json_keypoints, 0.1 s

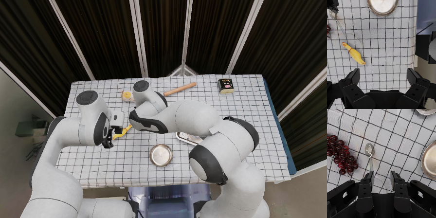R 485 104 135, 0 1 -100, -93 -37 0, 31. L 323 246 287, -4 -1 -100, -100 1 4, 85. Camera 3 -6 1152, 47 2 -88, 0 -100 -2
{"right": {"points": [485.0, 103.4, 254.9, 508.3, 113.7, 134.9, 461.0, 94.6, 134.9]}, "left": {"points": [327.8, 247.9, 406.8, 270.5, 246.7, 289.0, 375.3, 245.7, 284.8]}}

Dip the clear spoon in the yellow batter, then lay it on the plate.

{"right": {"points": [501.9, 128.1, 219.3, 524.7, 138.2, 99.2, 478.3, 117.5, 99.4]}}
